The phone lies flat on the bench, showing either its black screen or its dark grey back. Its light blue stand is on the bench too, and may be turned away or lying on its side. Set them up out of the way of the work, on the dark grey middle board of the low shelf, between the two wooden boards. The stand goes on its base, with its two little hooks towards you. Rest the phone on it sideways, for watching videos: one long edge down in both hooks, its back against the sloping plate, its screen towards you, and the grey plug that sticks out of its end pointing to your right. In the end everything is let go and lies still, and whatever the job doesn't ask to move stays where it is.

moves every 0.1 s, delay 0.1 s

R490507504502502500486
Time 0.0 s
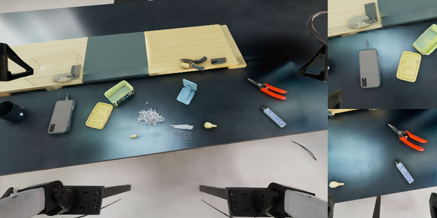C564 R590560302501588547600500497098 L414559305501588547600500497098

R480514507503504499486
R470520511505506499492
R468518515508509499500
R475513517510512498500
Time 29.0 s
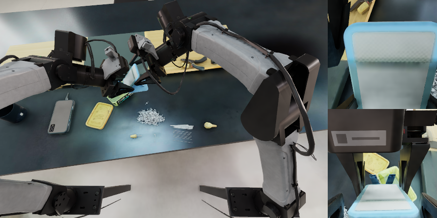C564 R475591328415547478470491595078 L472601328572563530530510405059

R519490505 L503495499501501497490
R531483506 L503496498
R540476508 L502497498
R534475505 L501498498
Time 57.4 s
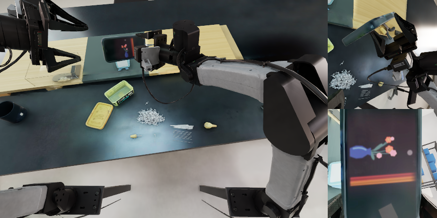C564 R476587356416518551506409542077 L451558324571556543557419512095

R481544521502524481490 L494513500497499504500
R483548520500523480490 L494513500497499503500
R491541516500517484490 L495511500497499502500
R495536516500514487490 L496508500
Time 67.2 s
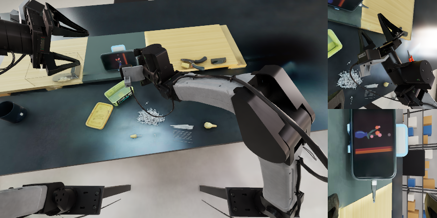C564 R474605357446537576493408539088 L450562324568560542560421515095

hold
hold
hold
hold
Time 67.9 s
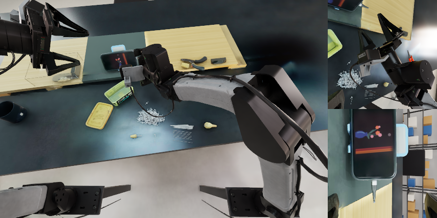C564 R474605357446537576493408539088 L450562324568560542560421515095

done
